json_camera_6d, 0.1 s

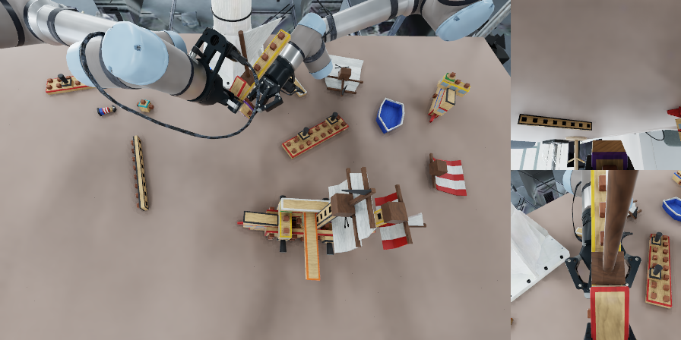R -55 -183 602, 38 -7 92, 73 63 -25, 32. L -21 -180 712, -62 78 12, 74 63 -26, 32. Camera 704, 5 -42 -91
{"right": {"position": [-0.055, -0.183, 0.602], "rotation": [0.565, -0.771, -0.293, 0.733, 0.632, -0.252], "gripper": 0.032}, "left": {"position": [-0.021, -0.180, 0.712], "rotation": [0.275, 0.070, 0.959, 0.736, 0.627, -0.257], "gripper": 0.032}}

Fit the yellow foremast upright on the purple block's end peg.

{"right": {"position": [-0.055, -0.183, 0.603], "rotation": [0.564, -0.772, -0.293, 0.733, 0.632, -0.252], "gripper": 0.000}, "left": {"position": [-0.020, -0.180, 0.713], "rotation": [0.276, 0.068, 0.959, 0.736, 0.626, -0.256], "gripper": 0.000}}
